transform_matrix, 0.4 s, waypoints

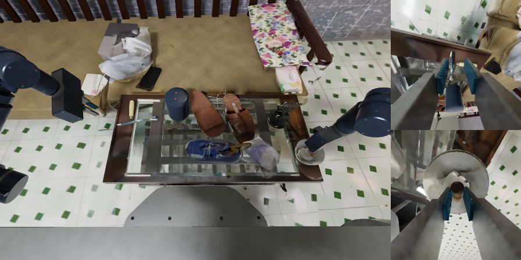R 417 -456 79, -3 -1 -100, 38 -93 0, 17. L 553 389 150, 17 -21 -96, 96 27 11, 24. Base. Head 0 63. Camera 153 -1 751, 46 0 -89, 0 -100 0
right matrix: 0.925 0.379 -0.030 0.417 0.379 -0.926 -0.008 -0.456 -0.031 -0.003 -1.000 0.079; gripper: 0.017
left matrix: -0.235 0.956 0.174 0.553 0.939 0.270 -0.213 0.389 -0.251 0.114 -0.961 0.150; gripper: 0.024
base: 0.000 0.000 0.000
head: 0.000 1.099

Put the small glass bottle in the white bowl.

right matrix: 0.922 0.386 -0.024 0.418 0.386 -0.922 -0.010 -0.457 -0.026 0.000 -1.000 0.072; gripper: 0.034
left matrix: -0.236 0.956 0.174 0.553 0.939 0.270 -0.213 0.389 -0.251 0.114 -0.961 0.149
head: 0.000 1.097
